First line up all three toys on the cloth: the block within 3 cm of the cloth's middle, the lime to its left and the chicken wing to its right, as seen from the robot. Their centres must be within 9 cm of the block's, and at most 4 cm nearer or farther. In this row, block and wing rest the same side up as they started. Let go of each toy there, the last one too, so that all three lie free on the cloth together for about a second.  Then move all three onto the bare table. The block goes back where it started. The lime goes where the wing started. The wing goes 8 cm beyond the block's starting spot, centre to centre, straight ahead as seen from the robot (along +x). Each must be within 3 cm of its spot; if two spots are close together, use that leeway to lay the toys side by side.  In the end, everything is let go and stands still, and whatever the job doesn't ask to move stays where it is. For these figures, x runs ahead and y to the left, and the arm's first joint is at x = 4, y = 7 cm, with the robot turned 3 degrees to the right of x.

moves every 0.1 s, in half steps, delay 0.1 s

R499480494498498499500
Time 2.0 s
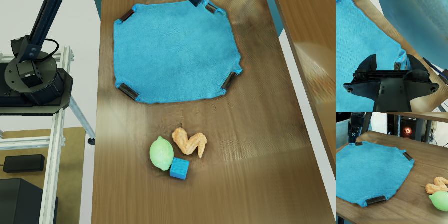C563 R518624388478595520565499576056

R496468483497496501500
R493458454497494498500
R491452424494492494500
R489466408493492496500
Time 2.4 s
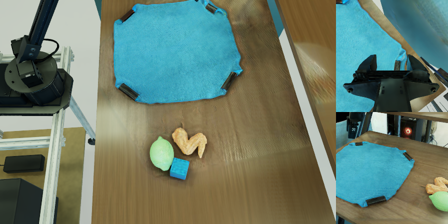C563 R517618386480596519562497579056

R491486405495496497500
R490496407495498497500
R492498434
R493500432496498500500
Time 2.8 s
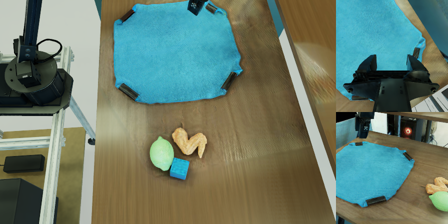C563 R515614371482597516557497582056

R489504423494494499500
R488506413495496497500
R491502431
R491502431496500500500
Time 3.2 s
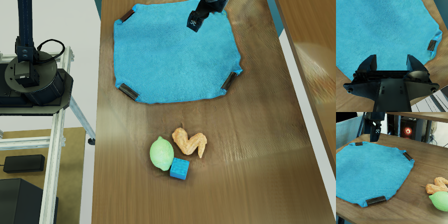C563 R514614358485598513553497585056

R489506423494494499500
R486506413495494497500
R488504432
R488502432496500500500
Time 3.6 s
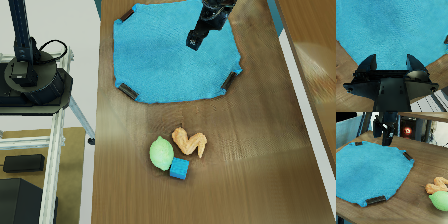C563 R513614346488599511549497587056

R486504423497496498500
R483504414497496498500
R486504428
R486506432496500500500
